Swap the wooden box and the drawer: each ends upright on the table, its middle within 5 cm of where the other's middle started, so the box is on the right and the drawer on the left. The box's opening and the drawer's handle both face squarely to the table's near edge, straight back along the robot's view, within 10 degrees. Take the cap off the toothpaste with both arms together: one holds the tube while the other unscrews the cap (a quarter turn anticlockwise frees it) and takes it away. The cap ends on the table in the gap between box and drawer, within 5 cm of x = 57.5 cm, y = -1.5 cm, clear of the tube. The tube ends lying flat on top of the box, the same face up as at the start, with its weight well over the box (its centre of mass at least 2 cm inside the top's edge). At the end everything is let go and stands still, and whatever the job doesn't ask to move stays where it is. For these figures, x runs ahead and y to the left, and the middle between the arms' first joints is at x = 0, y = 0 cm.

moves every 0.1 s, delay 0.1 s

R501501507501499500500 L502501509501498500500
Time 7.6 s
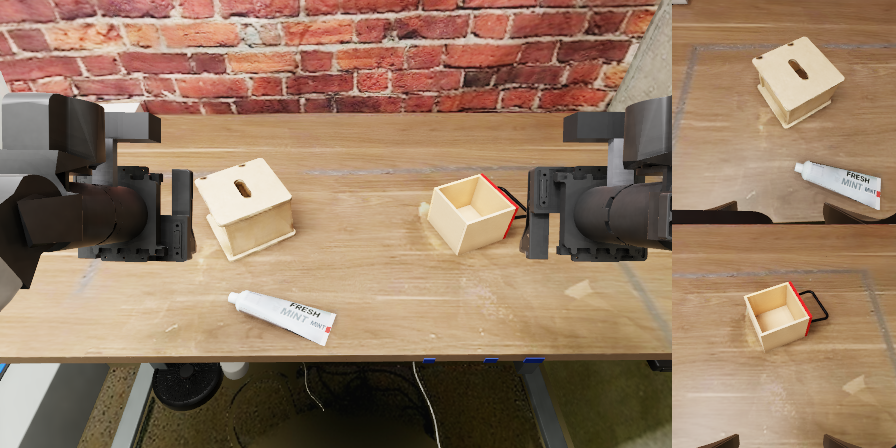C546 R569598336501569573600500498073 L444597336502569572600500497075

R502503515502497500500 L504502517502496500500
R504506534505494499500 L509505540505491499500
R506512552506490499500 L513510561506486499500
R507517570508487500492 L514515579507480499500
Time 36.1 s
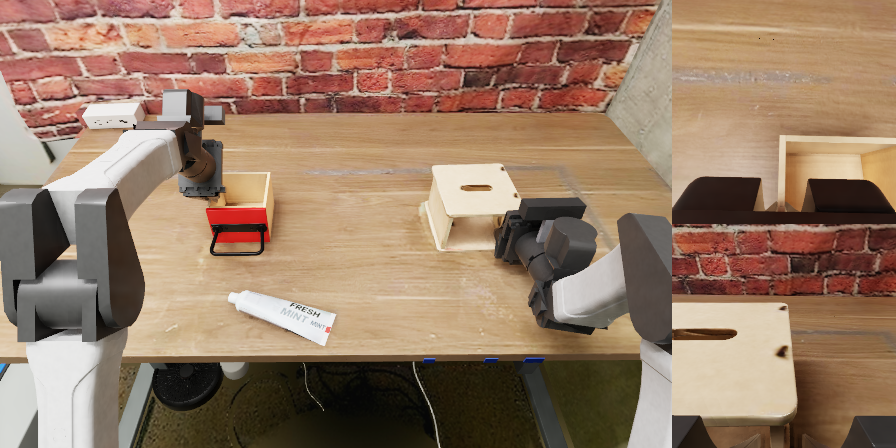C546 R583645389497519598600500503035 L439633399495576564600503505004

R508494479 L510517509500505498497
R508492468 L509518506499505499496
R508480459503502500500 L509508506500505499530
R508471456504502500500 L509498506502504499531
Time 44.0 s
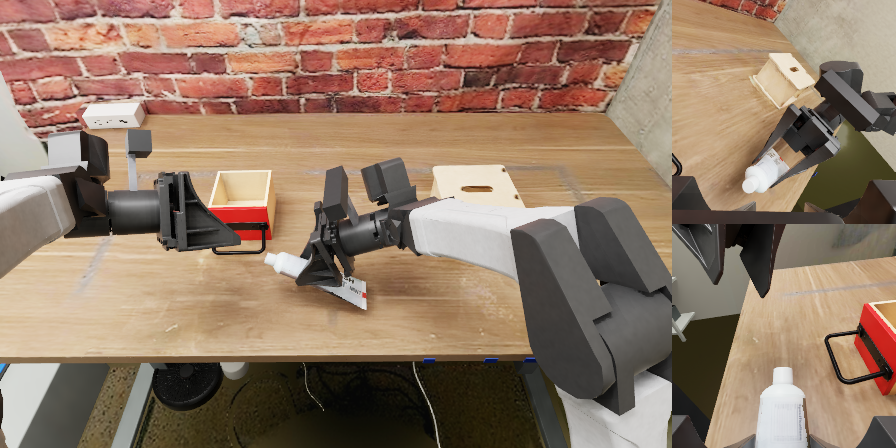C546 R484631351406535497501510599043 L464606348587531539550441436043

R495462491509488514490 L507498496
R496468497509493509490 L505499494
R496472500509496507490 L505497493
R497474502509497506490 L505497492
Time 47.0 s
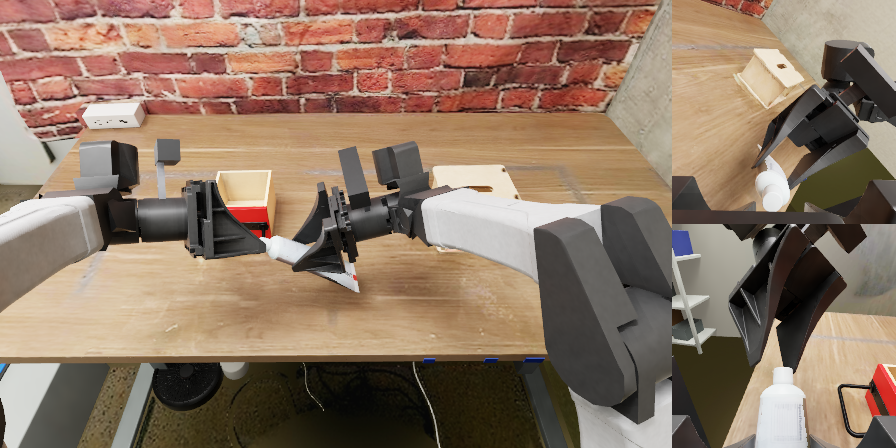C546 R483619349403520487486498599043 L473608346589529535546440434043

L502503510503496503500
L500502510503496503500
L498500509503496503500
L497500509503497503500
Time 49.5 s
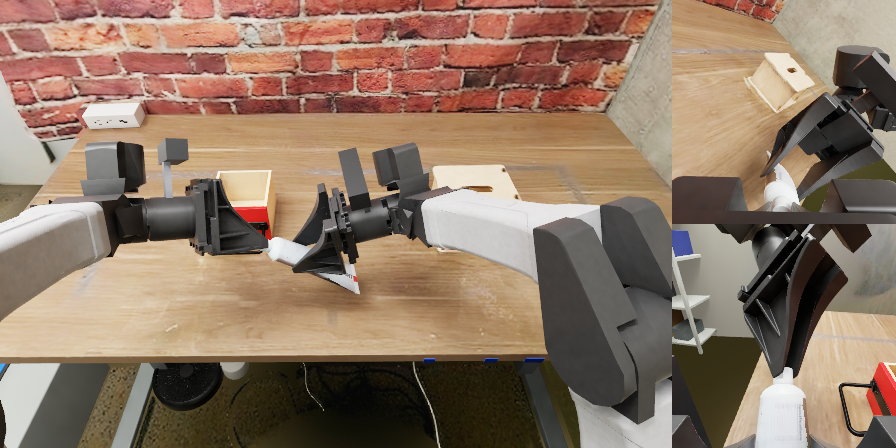C546 R483619349403520487486499599043 L474609349586531540551441438016

L501498501463476494490
L500498500458472494490
L499499499455470493490
L499499498453468493490
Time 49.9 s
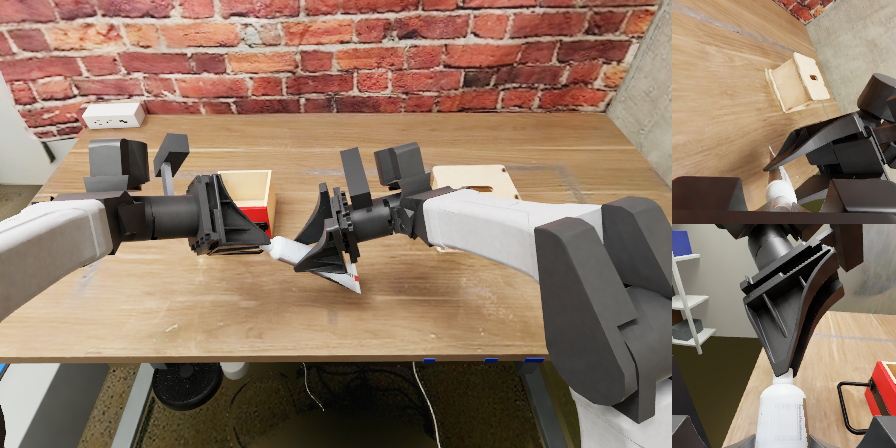C546 R483619349403520487487499599043 L474609349579541546557423470016

L498499498452468493490
L498499498452468493490
L498499498452468493490
L499500498453468492490
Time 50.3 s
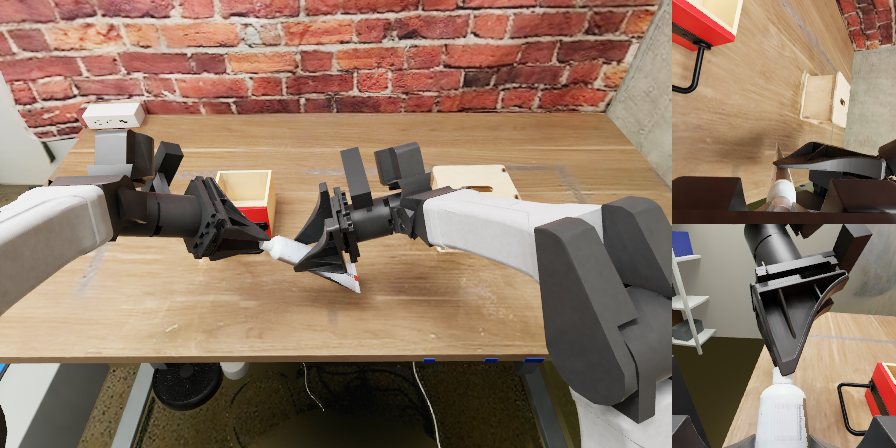C546 R483619349403519487486498599043 L473609349567557547554419522016

L499502498452468491490
R500502501 L500504498452468491490
R500502501 L501506498452469491490
R500502501 L501506498453470491490
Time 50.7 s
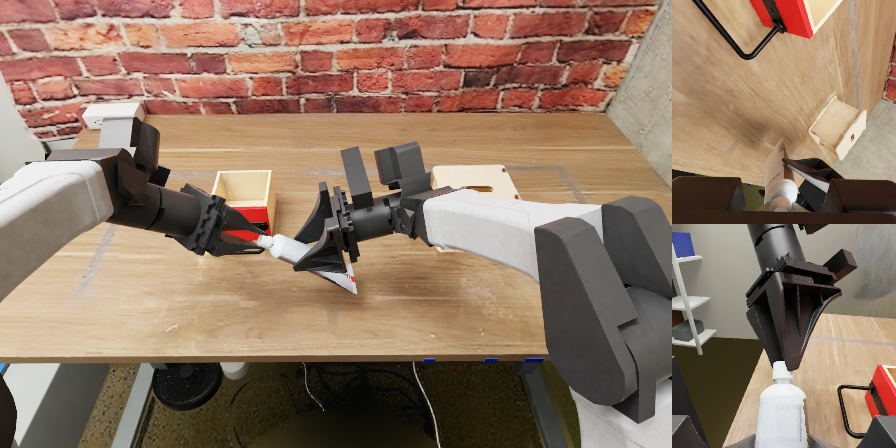C546 R483619349403519487486498599043 L473608348558572538536435567016

L501505498461475493490
L501505498469480494490
L498502497479487496490
L495500497486492497490
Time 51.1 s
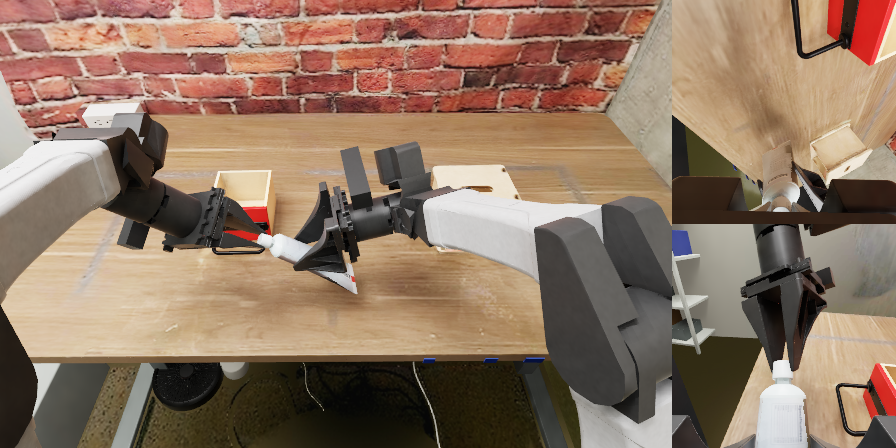C546 R483619349403520487487498599043 L473608348554580527515460590016

L487494496491496498490
L479489495493498497490
L476487494494499497490
L475490493494500498490
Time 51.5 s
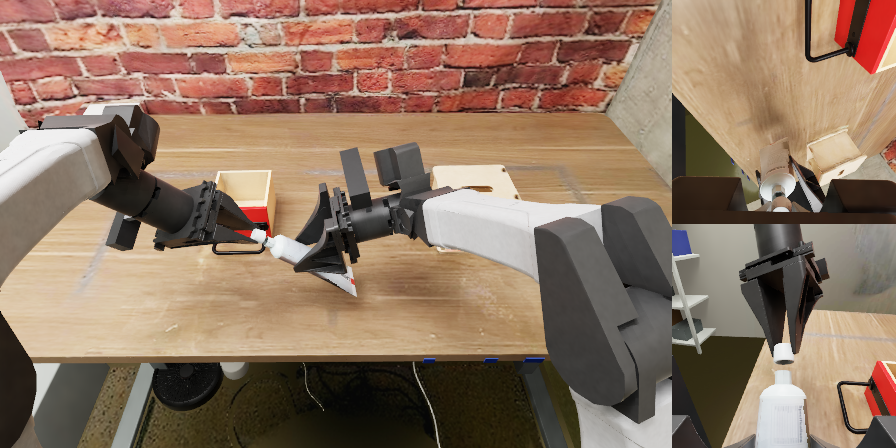C546 R483619349403520487487499599043 L470605348554580526510464593016

R500498501 L483500492493501499490
R500498501 L492506492493502498490
R500498501 L497510493493502498490
R500498501 L497511495493502498490
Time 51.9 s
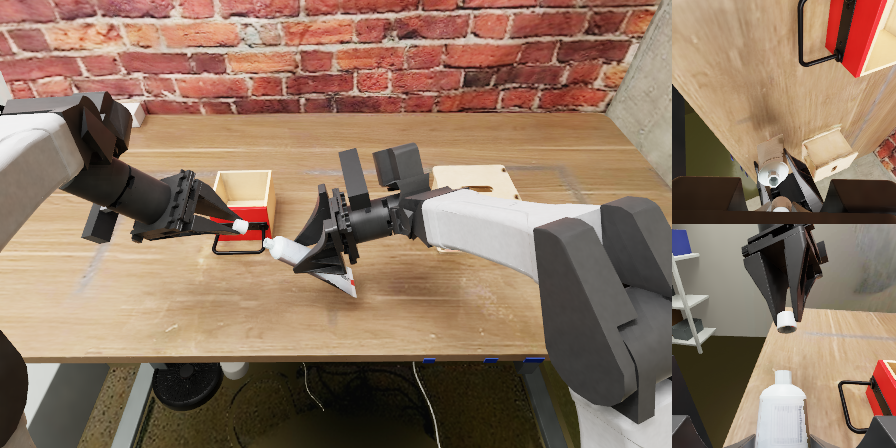C546 R483620349403521487487500599043 L465601348554580526509463593016

R500498501 L496511497493501499490
R500498501 L496510497494501499490
R500498501 L496508498495500499490
R500498501 L497503499
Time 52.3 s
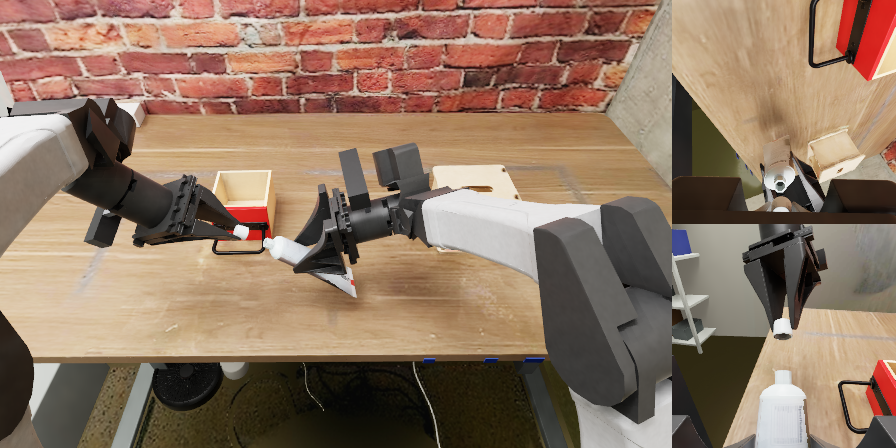C546 R483620349403521487487500599043 L465603347555581522510468594016

R500498501
R500498501
R500498501
R500498501
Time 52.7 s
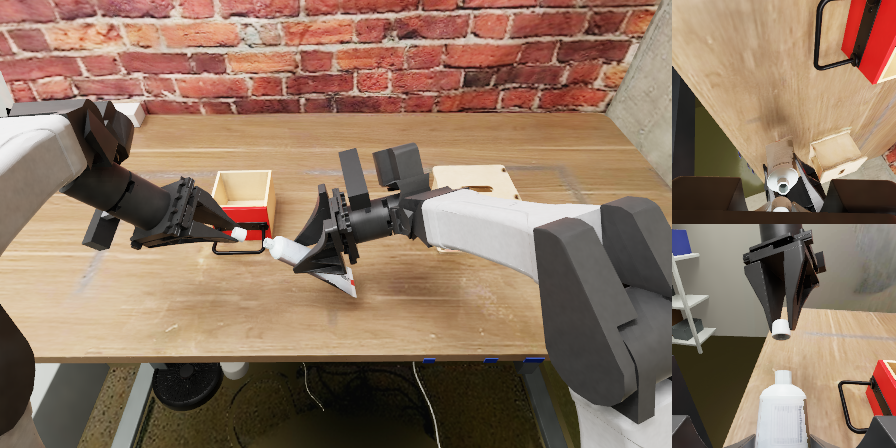C546 R483620349403521487487500599043 L465603346555581521509469595016

hold
R499498500
R499498500
hold
R507495501500504500490 L502500503504504503490
R515492502499508498490 L504499505507508506490
R534485502496518495490 L510499510515517514490
R554477504494528492490 L514501514522525521490
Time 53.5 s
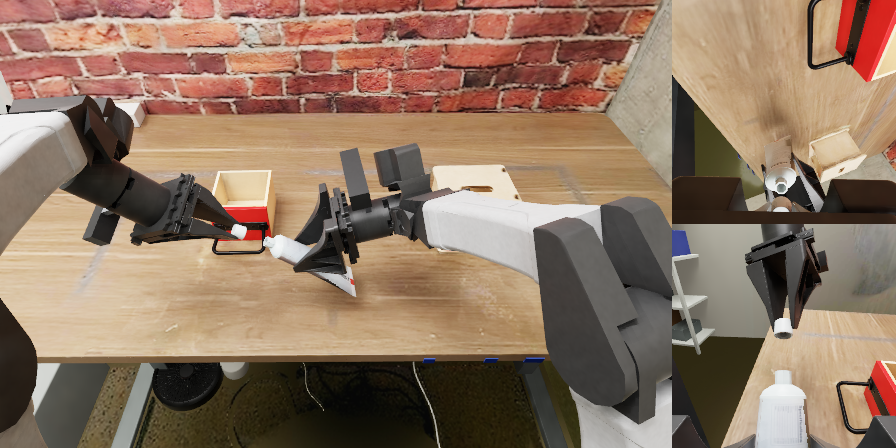C546 R485620349403521490490502599043 L465602348554581523515464592016

R569467515494537490490 L519503516527532527490
R574462528496542489490 L517504520531535530490
R574473541493543488490 L514506525534536532490
R574489546489543487490 L512507529536537534490
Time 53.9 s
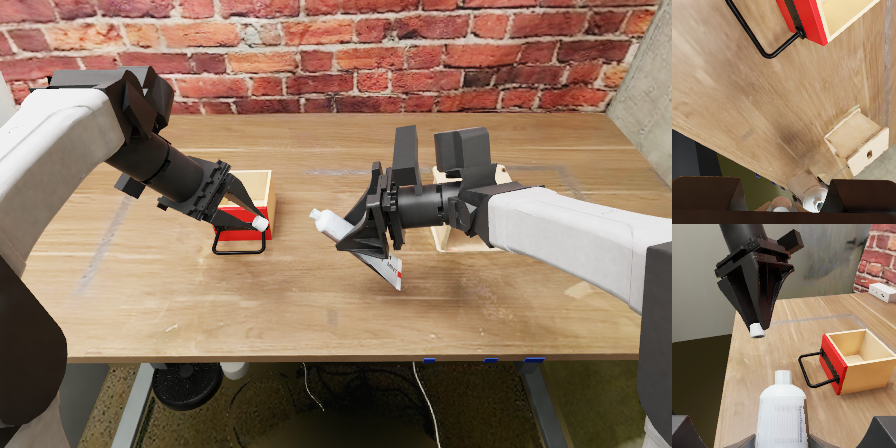C546 R503609355406527519520502598043 L473601351546585526549451573016

R573502551484542487490 L515510535537537534490
R573502555484542487490 L519512541538537534490
R573503558484542488490 L524514547539536534490
R574509555483543488490 L527515552540536533490
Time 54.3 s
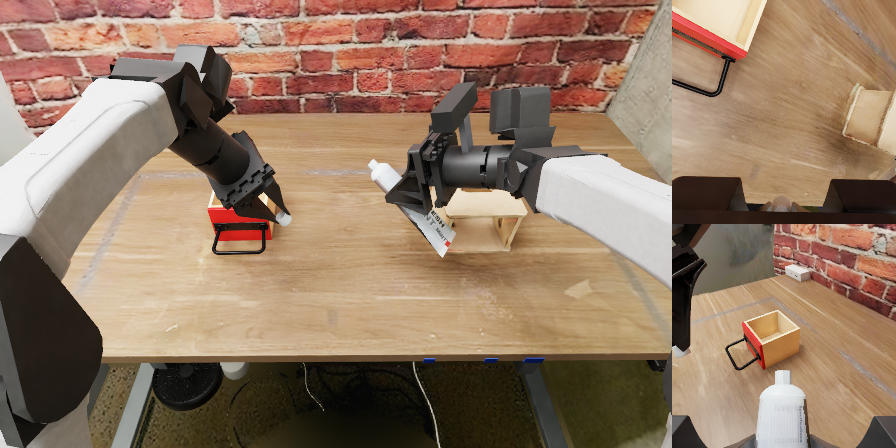C546 R524603373422537551556503583043 L481604357535586538583453529016

R575517548482543489490 L529513555540536532490
R576521542482543489490 L529510557541536532490
R576524535482542490490 L529513559538530528490
R576525530482542490490 L530515560536525523490
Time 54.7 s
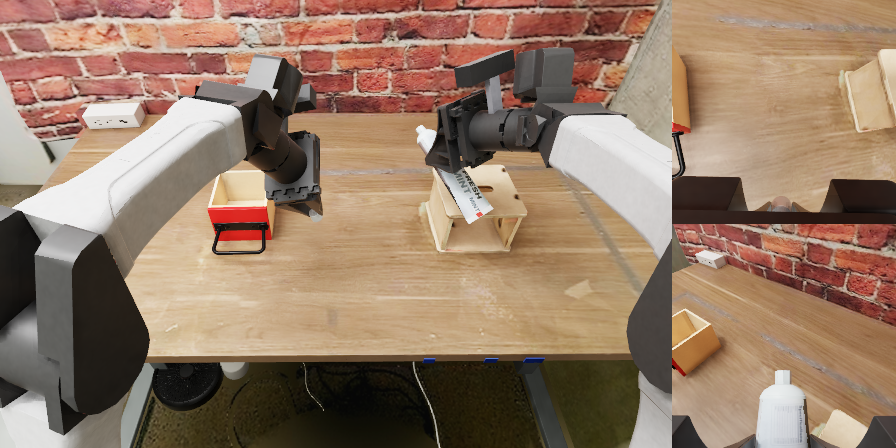C546 R544602392449547572582502557043 L492611368531580551595476480016

R568531521483537491490 L529524560529516515490
R558537514483532492490 L529531559523508509490
R541545503482524494490 L529536557518502504490
R528549497483517495490 L531535556516500500490
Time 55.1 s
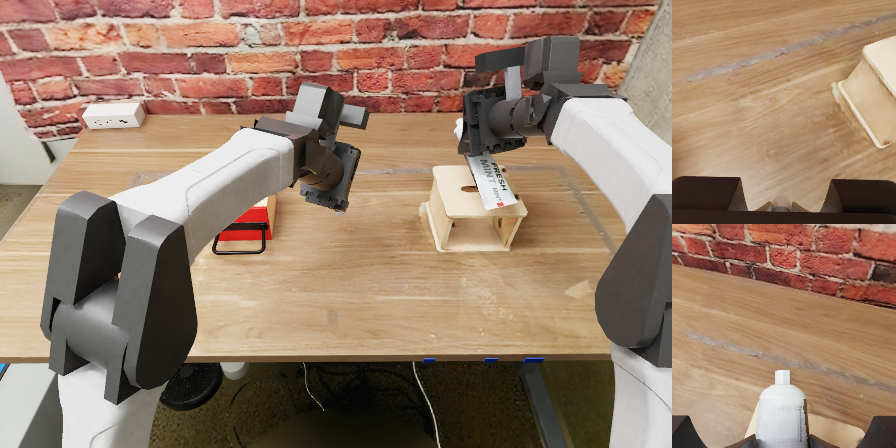C546 R561608404476557579596500529043 L502623382531573561591495459016

R518545491484512496490 L528530547514499499490
R513538490487508497490 L524527539512499499490
R511528492490507498490 L515524525508498500490
R510522493492506498490 L510523517505498501490
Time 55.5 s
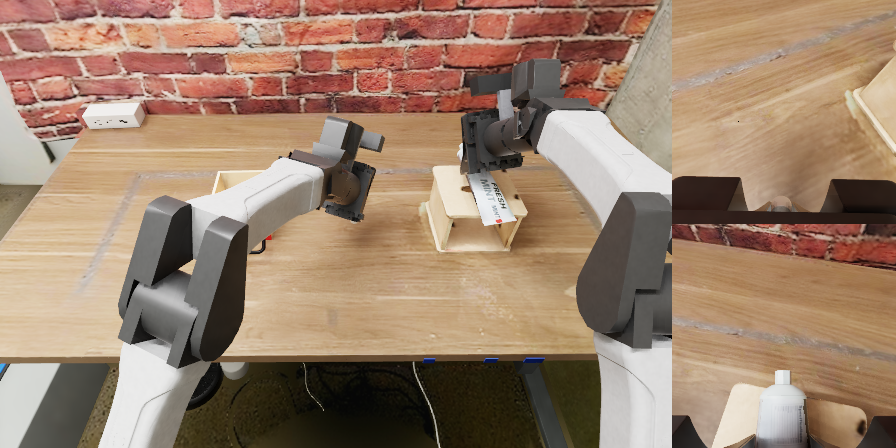C546 R564620404482566573597501523043 L509639393532570564591497458016

R509523493492506498490 L506518510503498502490
R509528493491505498490 L505515508503498502490
R509528492491505498490 L504512507503499502490
R509527492491505498490 L504511506503499502490
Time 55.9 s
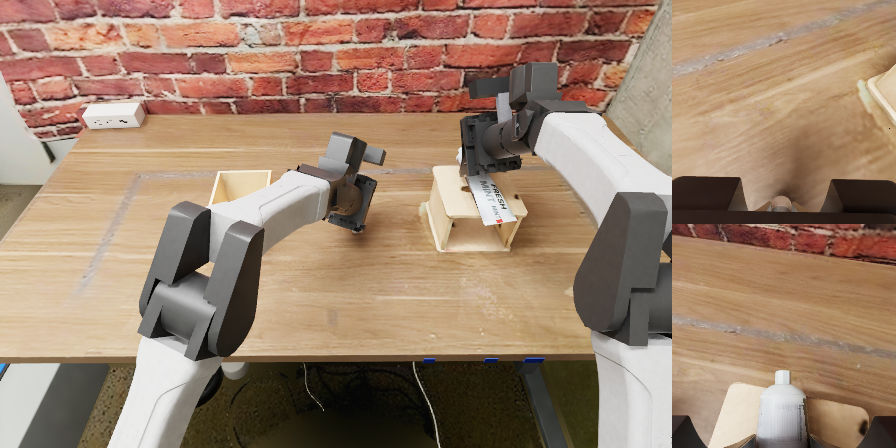C546 R564622404483567572598501522043 L509647394531572563591498458016

R509514491493505498524 L504512505503499502490
R509502491495505498524 L503517504502499502490
R509502491495505498523 L503519503501499502490
R509503490495505498506 L503521503501499503490
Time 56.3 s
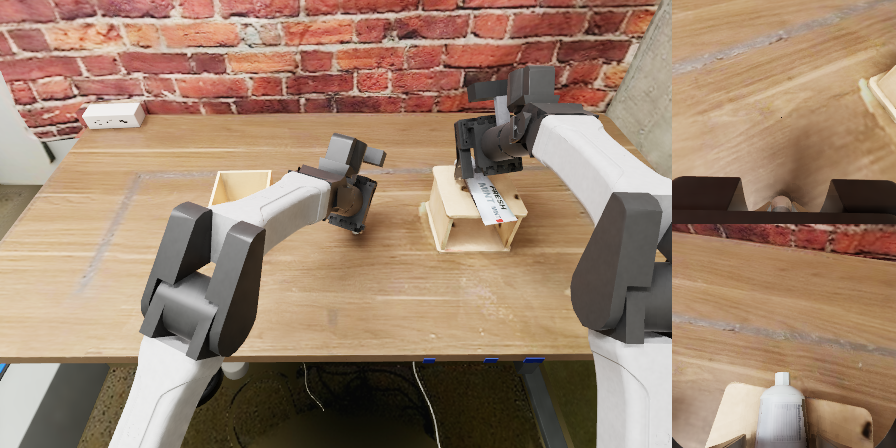C546 R564622405483567572598501522064 L509647394531572563591498458016

R509501488495505498500 L504512504503499502523
R509496487496505498500 L504503505504499501523
R509480486499505498500 L504503505504499501522
R508464485502505498500 L503502504504499501500
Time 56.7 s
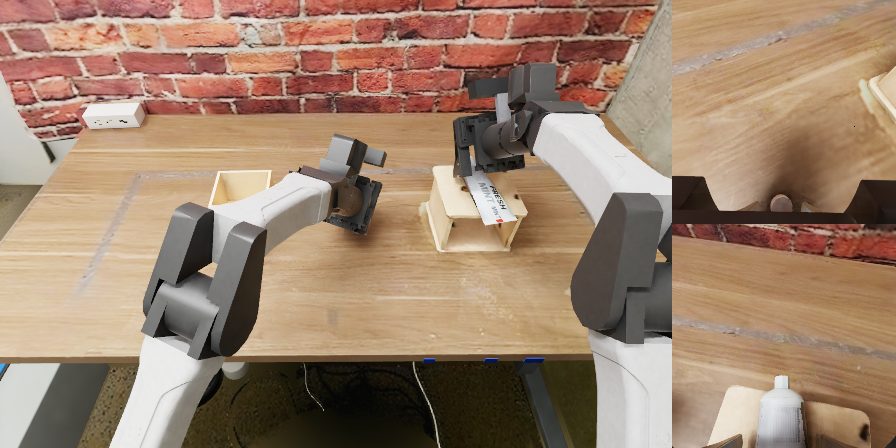C546 R564622405483567573598501522067 L510648394531572563591498458038

R510449478504505498500 L503496505505499501500
R511439470504505498500 L503492505505499501500
R515445450498505498500 L504478506507499500500
R519460433490505498500 L504463507510498498500
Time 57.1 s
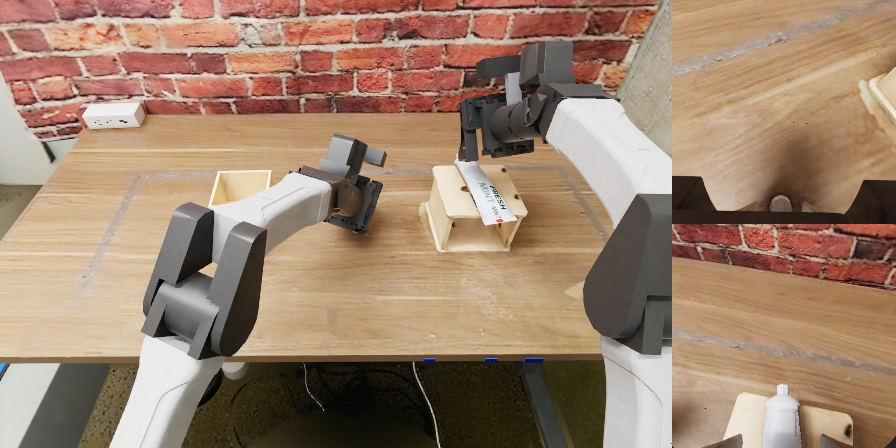C546 R565604402483559579598499522067 L510648394531571563591498458038

R520484431484505498500 L504447506512498498500
R518500437482505498500 L504432505514498497500
R512514453483504499500 L498417493512498497500
R508520464484503499500 L493412480508499499500
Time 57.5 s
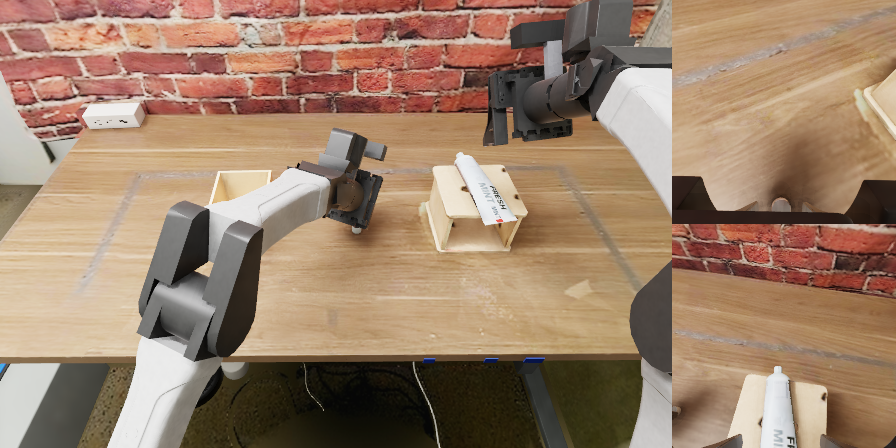C546 R569594390486562577598499519067 L510641395532568566591498458038

R506518473487502498500 L486418463502499502500
R506515477490502498500 L480431450496499504500
R506512479491502498500 L480455450493499506500
R506511480492502498500 L482474456492499506500
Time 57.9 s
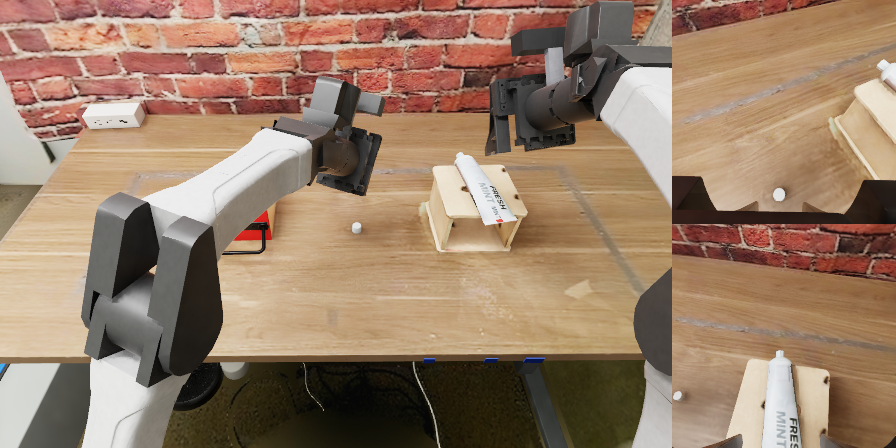C546 R569597387485566574598501519067 L507615389534564570591498458038

R506508482493502498500 L488493468493499506500
R506503487496502498500 L491503476494499506500
R505498493 L494504482495499505500
R503496497 L496499486498499504500
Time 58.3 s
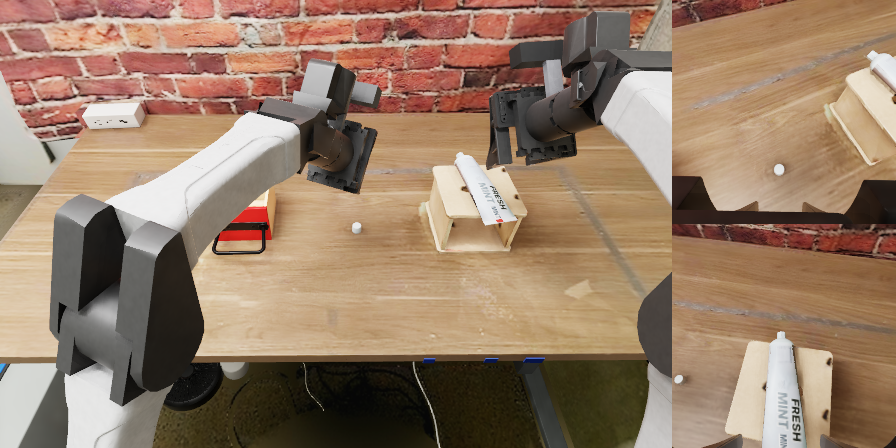C546 R569600383486571569598502518067 L504612382532568566591498458038

R502497500 L497496489499499503500
L497495491
R500502501 L497494492
R500503501 L497492494
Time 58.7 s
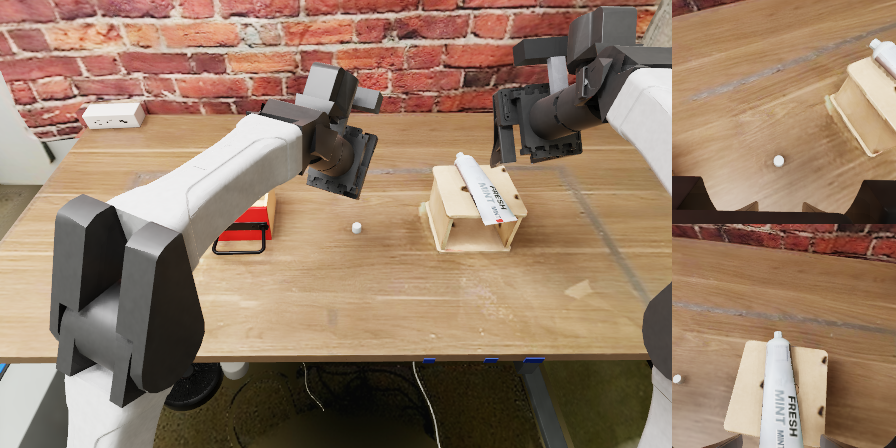C546 R570598382487571570598500517067 L504613380530571564591499458038

R500502501 L498492497
R499500502 L499494500
R499499502
R499499502 L500502501
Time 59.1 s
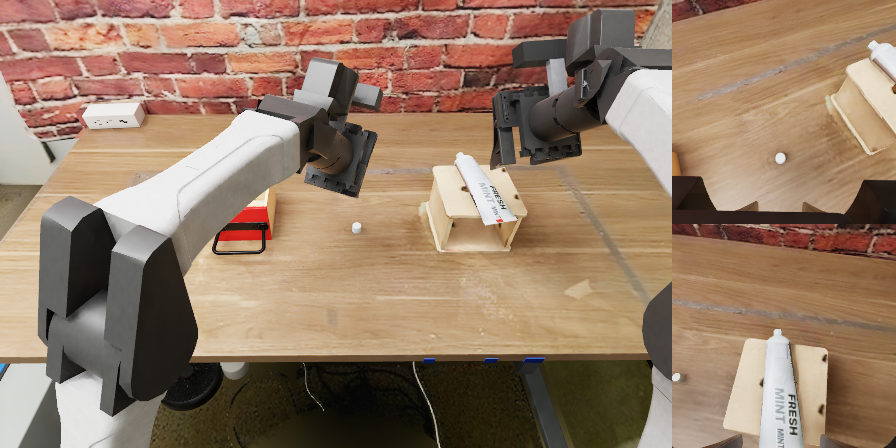C546 R570599382488571569599501517067 L503610379529570565591500459038

R500499502 L501503501
R499499502 L501503501
R499499502 L501503501
R500499502 L501503501
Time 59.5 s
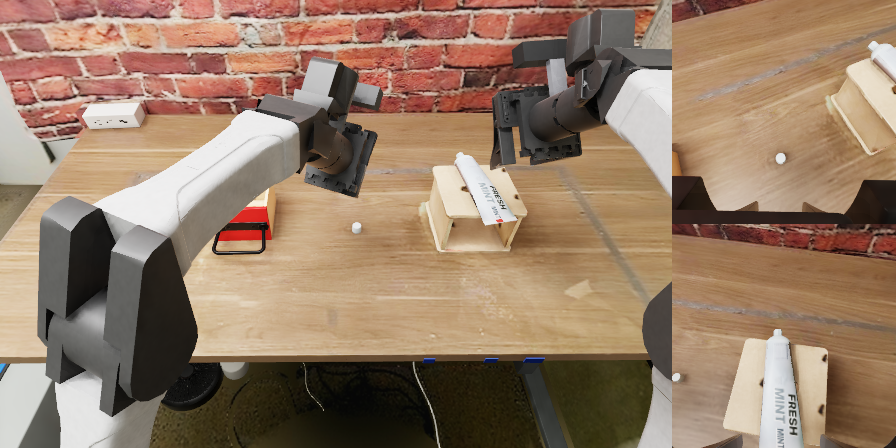C546 R570599382488571569599501517067 L503610379529570565591500459038

R500499502 L501503501
R500499502 L501502501
R499499502 L501503500
R500499502 L501503500
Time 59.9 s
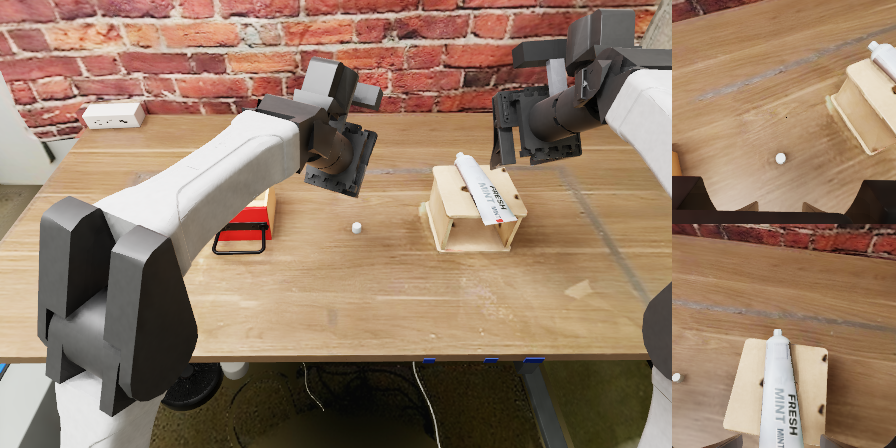C546 R570599382488571569599501517067 L503610379529570565591500459038

R500499502 L501502501
R500499502 L501503501
R499499502 L501502500
R500499502 L500502501
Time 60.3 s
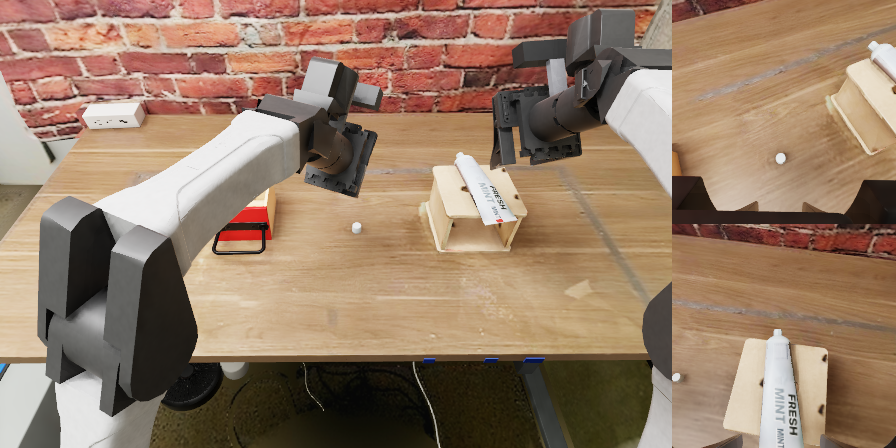C546 R570599382488571569599501517067 L503610379529570565591500459038

R500499502 L501502500
R500499502 L501502500
R500499502 L500502500
R500499502 L500502501
R500499502 L501502500
R500499502 L501502500
done
